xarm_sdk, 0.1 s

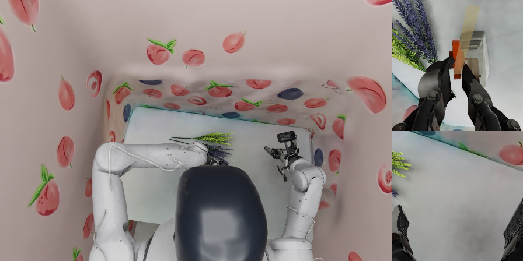R 459 -347 209, 78 22 -59, 27 -96 0, 121. L 390 -4 124, 18 -17 -97, -82 52 -24, 9. Camera 69 34 1273, 39 0 -92, 2 -100 1
right.set_servo_cartesian([459.5, -346.5, 208.5, -179.6, -53.7, 15.0])
right.set_gripper_position(850)
left.set_servo_cartesian([390.2, -3.9, 123.7, -166.1, -2.8, -122.8])
left.set_gripper_position(64)

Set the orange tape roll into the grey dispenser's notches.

left.set_servo_cartesian([397.4, 19.3, 125.3, -171.8, -2.1, -117.6])
left.set_gripper_position(0)
